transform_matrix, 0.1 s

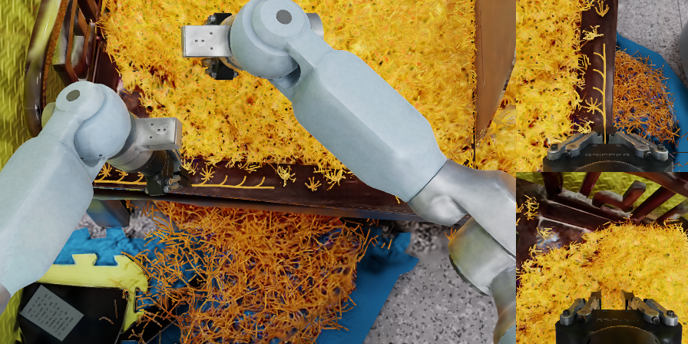R 667 48 132, 41 26 -88, 91 -13 39, 28. L 500 105 10, -7 -34 -94, -98 20 0, 3. Camera 114 58 1286, 29 -5 -96, -17 -99 0
right matrix: 0.017 0.912 0.409 0.667 0.957 -0.134 0.259 0.048 0.291 0.387 -0.875 0.132; gripper: 0.028
left matrix: -0.193 -0.979 -0.066 0.500 -0.919 0.204 -0.338 0.105 0.345 -0.005 -0.939 0.010; gripper: 0.003

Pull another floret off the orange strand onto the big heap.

right matrix: 0.019 0.914 0.406 0.665 0.957 -0.135 0.258 0.047 0.290 0.384 -0.877 0.130
left matrix: -0.193 -0.979 -0.064 0.500 -0.919 0.203 -0.338 0.105 0.344 -0.006 -0.939 0.010; gripper: 0.000
